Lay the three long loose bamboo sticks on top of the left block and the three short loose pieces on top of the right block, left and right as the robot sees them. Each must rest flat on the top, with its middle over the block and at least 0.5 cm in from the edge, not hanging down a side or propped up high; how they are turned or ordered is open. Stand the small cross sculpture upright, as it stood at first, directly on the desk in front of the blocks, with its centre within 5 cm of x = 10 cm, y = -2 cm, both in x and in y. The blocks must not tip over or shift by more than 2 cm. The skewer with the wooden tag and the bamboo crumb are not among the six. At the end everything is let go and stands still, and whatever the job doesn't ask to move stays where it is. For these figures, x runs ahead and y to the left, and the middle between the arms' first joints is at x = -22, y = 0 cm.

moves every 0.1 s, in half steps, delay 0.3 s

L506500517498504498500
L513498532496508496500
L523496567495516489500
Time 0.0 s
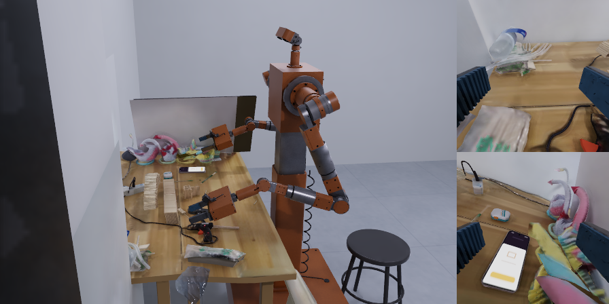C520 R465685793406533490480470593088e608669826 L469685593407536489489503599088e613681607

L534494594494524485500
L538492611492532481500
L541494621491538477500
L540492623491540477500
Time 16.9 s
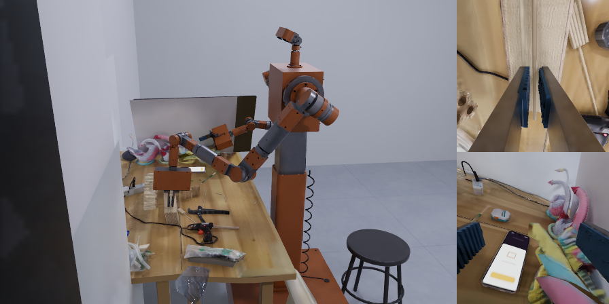C520 R465685793406533490480470593088e608669826 L442705651490599498598510518013e515654618

hold
L503488506
L509478511
L532480536500502500509
L553486562500506498509
L569500582502510496500
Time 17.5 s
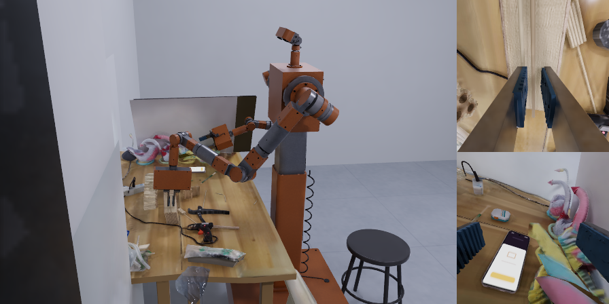C520 R465685793406533490480470593088e608669826 L442704651490599498598510518013e516654619

L573508587503510494500
L578518589501512492500
L578522589501514492500
L573532585501514494500
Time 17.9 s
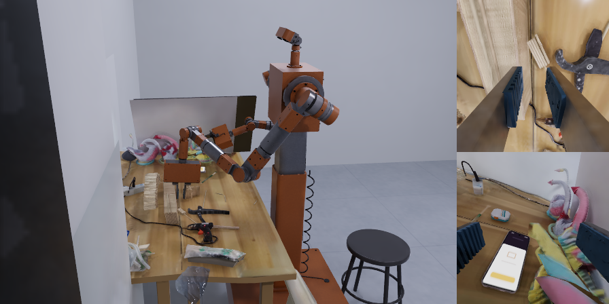C520 R465685793406533490480470593088e608669826 L456702667492600499599508512021e520658626

L568538578501512494500
L550544556501510494500
L534548540501510494500
L518538518500506496500
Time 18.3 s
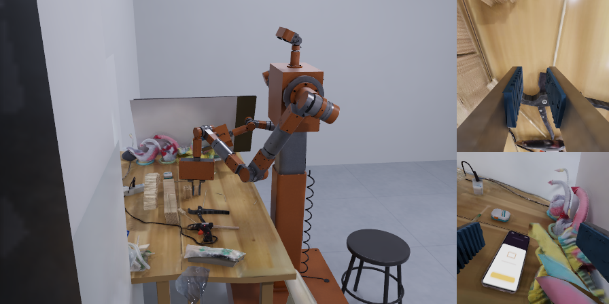C520 R465685793406533490480470593088e608669826 L469707683496600499600504504021e526661635

L508526503
L502512500
hold
hold
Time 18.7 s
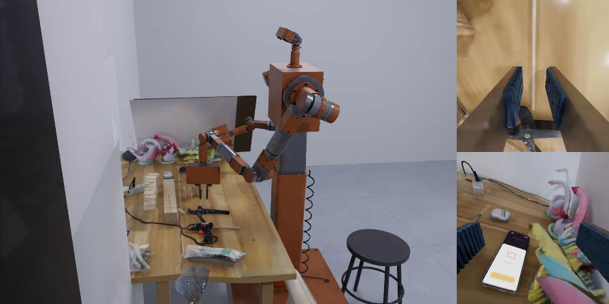C520 R465685793406533490480470593088e608669826 L476716690499600500600501498021e530664638

hold
L500510500
L498520502
L498522500
L500518498
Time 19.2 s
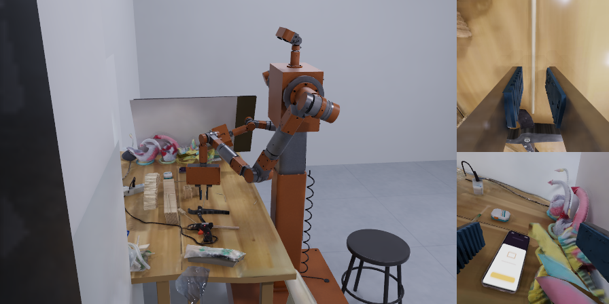C520 R465685793406533490480470593088e608669826 L475717691499600500600501498021e531664638

L500512498
L500508500
L500504500500500500484
L500502500500500500484
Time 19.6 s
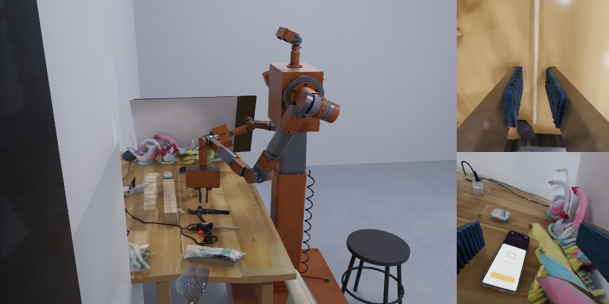C520 R465685793406533490480470593088e608669826 L475721690500600500600500498021e531664638

L500500500500500500493
hold
hold
hold
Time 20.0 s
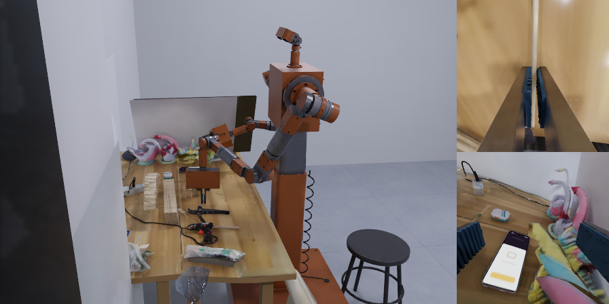C520 R465685793406533490480470593088e608669826 L475722690500600500600501498004e531664638

hold
L500488500
L500478500
L500470502
L500466500
L498480502
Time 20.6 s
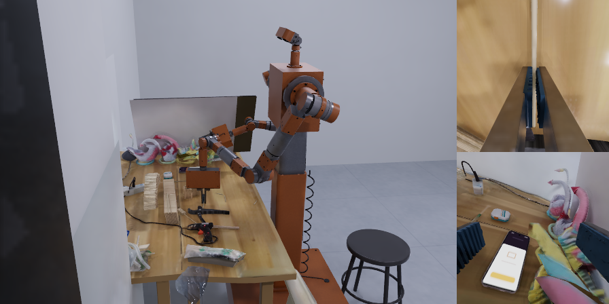C520 R465685793406533490480470593088e608669826 L476720690500600500600500498003e531664638

L498496502
hold
hold
L498486498
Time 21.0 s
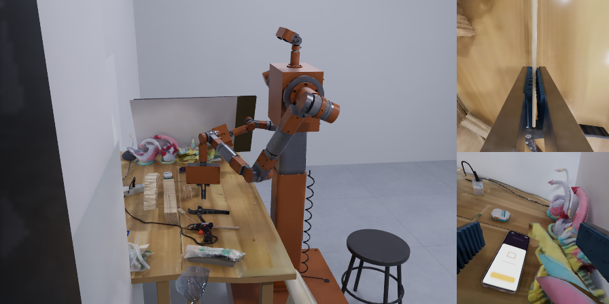C520 R465685793406533490480470593088e608669826 L475716690500600500600500498003e530663638

L498472498
L482448482500496502500
L470430464500492504500
L447440438499488508500
L433458418499488508500
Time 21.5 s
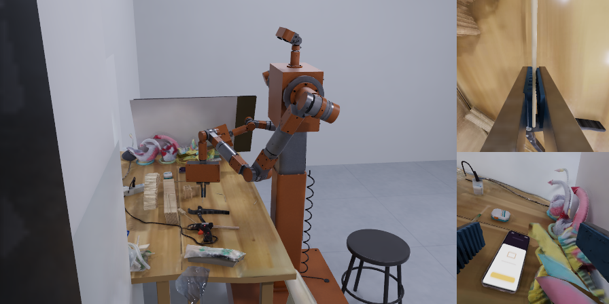C520 R465685793406533490480470593088e608669826 L475711689500600500600500498003e529662638

L427478411499488508500
L424488407499486508500
L430498410499486506500
L431506412499488506500
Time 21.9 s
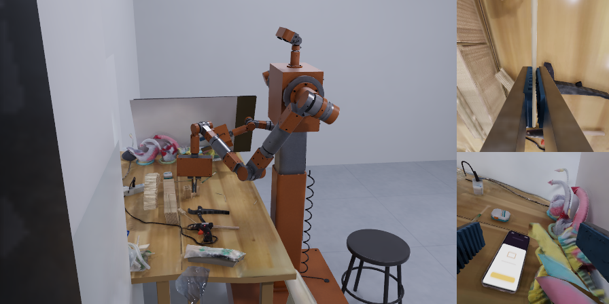C520 R465685793406533490480470593088e608669826 L461700673494600499600506508003e522659630

L446516429500492504500
L460522447500494502500
L477524469
L491522487
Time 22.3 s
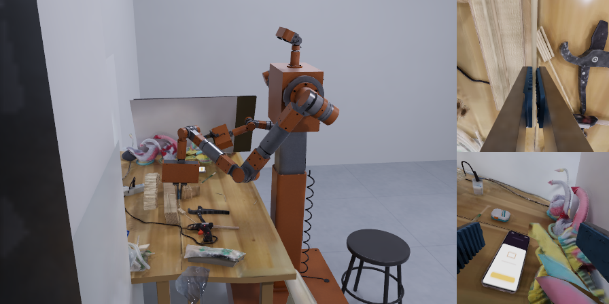C520 R465685793406533490480470593088e608669826 L449701657490600499598510516003e518656622

L497512494
hold
hold
hold
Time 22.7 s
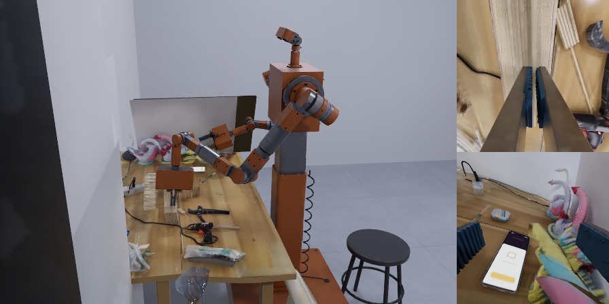C520 R465685793406533490480470593088e608669826 L444705652490599498598510518003e517656618

L500500500500500500510
L500500500500500500510
hold
hold
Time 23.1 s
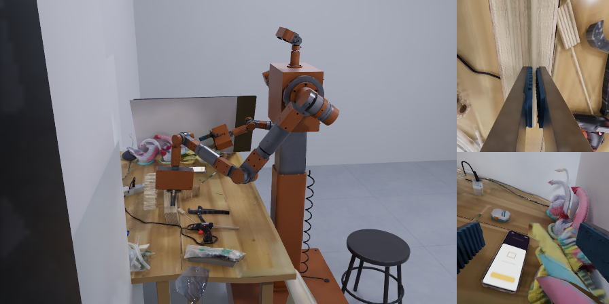C520 R465685793406533490480470593088e608669826 L444705652490599498598510518008e517656618

hold
hold
R506504485500500500460 L502482498
R509508471500500500460 L504466496
R521516438497506492460 L527448471
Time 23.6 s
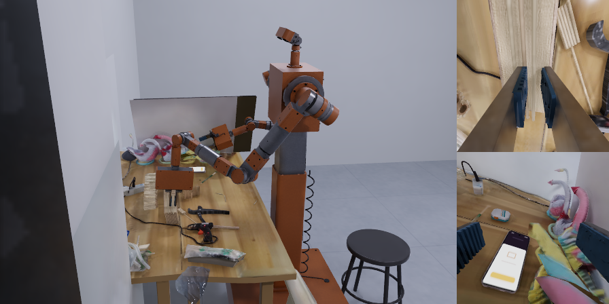C520 R465685793406533490480470593088e609669824 L444705652490599498598510518013e517656617

R530524411494510483460 L551438443
R535524389485520470467 L567462421
R537528383480530460479 L579484410
R536524377477534453491 L569496421
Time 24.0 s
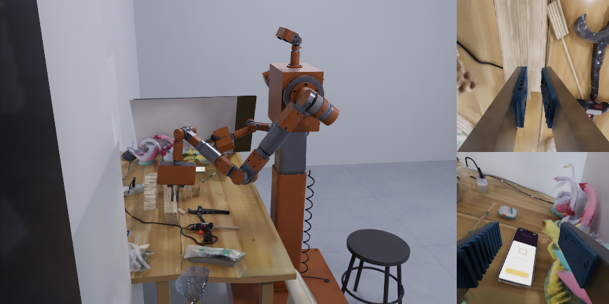C520 R469689781408539493481472594042e610671805 L450695645490599498598510517013e519658613

R536524377476536449500 L558502434
R534520375476538449500 L539502456
R519508422483522470500e455464402 L516502480e514508485
R503496470492504495500e480520516 L504500496e504502496
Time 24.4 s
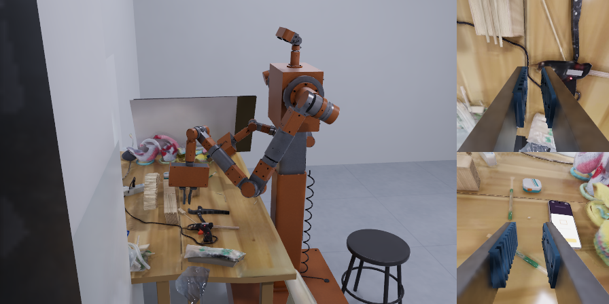C520 R478697758428569507499488599023e608668761 L464693629490599499598510518013e527664602

R496496504e492530539 Le500500500
Re490526531 Le500500500
R516512451491516477500 L507500491
R516514451491516477500e457486453 L507500491e507504493
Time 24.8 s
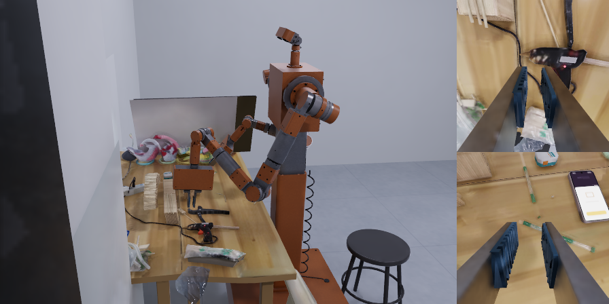C520 R481698748438578508507495600022e600662742 L467693626490599498598510518013e530666599

R501496476496502496500e474524519 L502502496e504502496
R499500506e483534540 Le502500498
R517514454493516477500
R515516453491518477500e453494471 Le500500500
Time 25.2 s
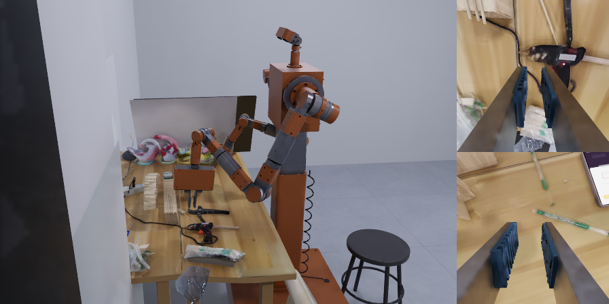C520 R483700742447585509513498599022e594661738 L468693625490599498598510518013e531666599

R499496476494504495500e468524519 Le500500500
R497498506e482534538 Le500500500
R502502504e484528536 Le500500500
R517516456493516477500
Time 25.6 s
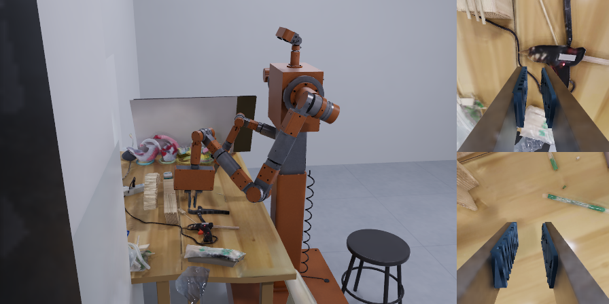C520 R485702735457590508519500598022e589662737 L468693625490599498598510518013e531666599

R517516456493516477500e450496478 Le500500500
R501498476495504493500e463522522 Le502500500
R514522465495518477500
R516524464495516477500e452502495 Le500500500
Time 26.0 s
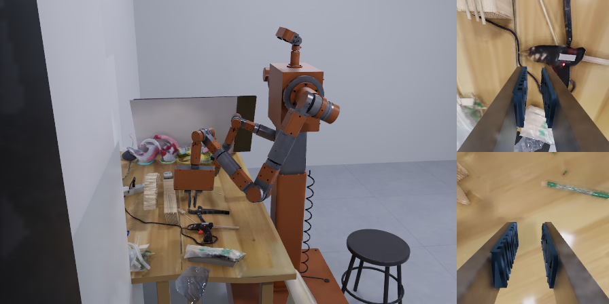C520 R487704731466594508525501597022e583665738 L468693625490599498598510518013e531666599

R519522440489518473500e439500491
R520542444490526467500
R516546447489522469500
R509538475494512481500e457518523
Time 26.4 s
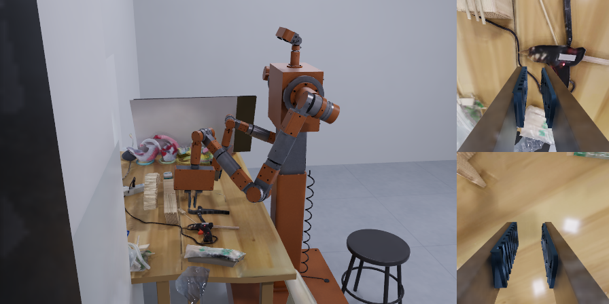C520 R491709721484599505538501593022e573664735 L468693625490599498598510518013e531666599

R502528496499506492500e467534545
R496516514
R498504514
R499500510
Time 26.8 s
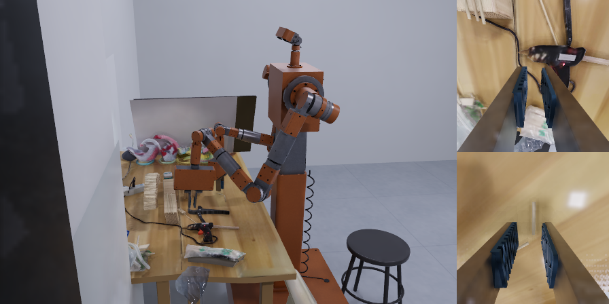C520 R494717712499600498546502589022e566664734 L468693625490599498598510518013e531666599

R499502510
R501502510
R501500510
R499500508
hold
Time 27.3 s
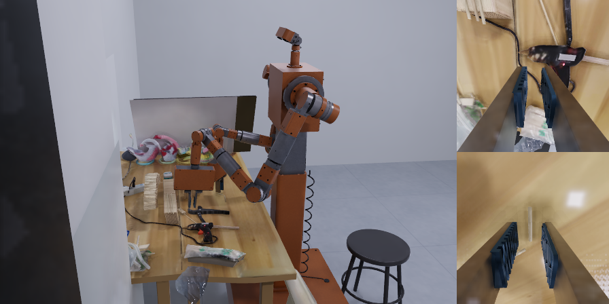C520 R494717712500600499547501588022e564665736 L468693625490599498598510518013e531666599

hold
hold
hold
R500504498
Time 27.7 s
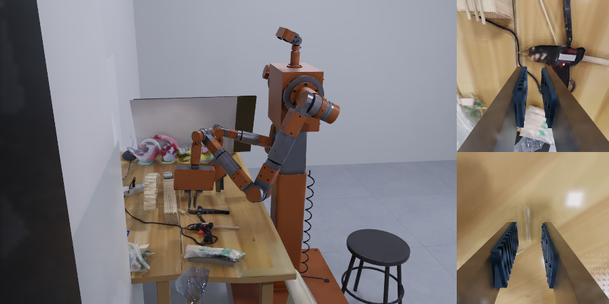C520 R494717713500600500547500588022e564666737 L468693625490599498598510518013e531666599

R500506498
R502508498e489518527
R502508498e484524534
R498508502
R500506498
R500506498
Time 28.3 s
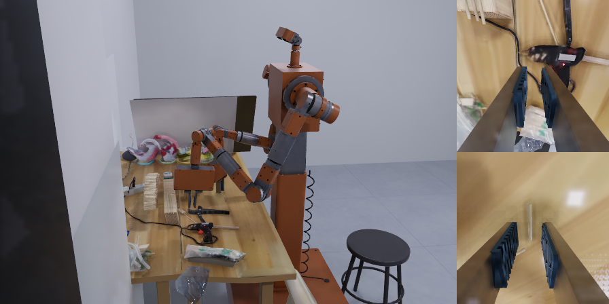C520 R494719713500600500547500588022e563668740 L468693625490599498598510518013e531666599

R500508498e487516527
R500506498e484518530
R497506506
R500508502
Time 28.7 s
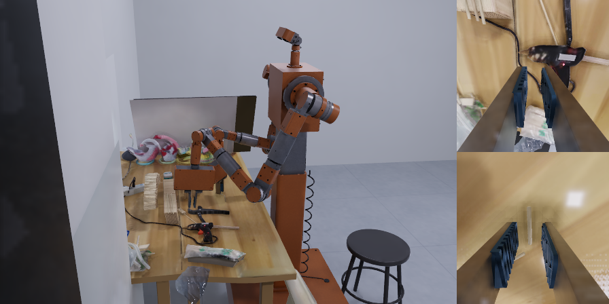C520 R495720711500600499547501588022e561669742 L468693625490599498598510518013e531666599

R500506500
R500506500e490510519
R500506500e489512523
R497506506
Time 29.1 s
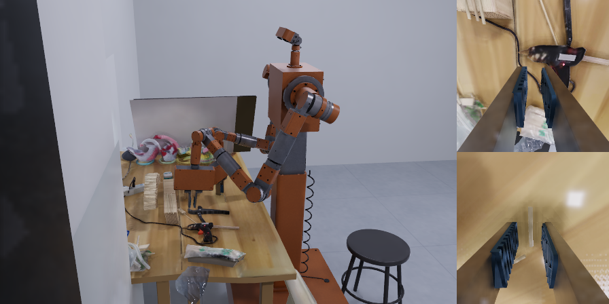C520 R494721712500600500547500588022e560671745 L468693625490599498598510518013e531666599

R500506502
R500506500
R500500500
R500500500
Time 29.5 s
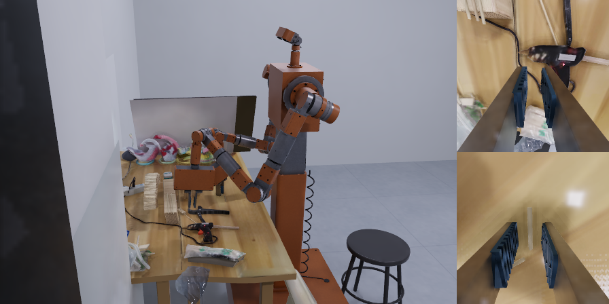C520 R494722712500600500547500588022e558672748 L468693625490599498598510518013e531666599

R500500500
R502498502
R502496502
hold
R500500500500500500484
R500500500500500500484
R500500500500500500493
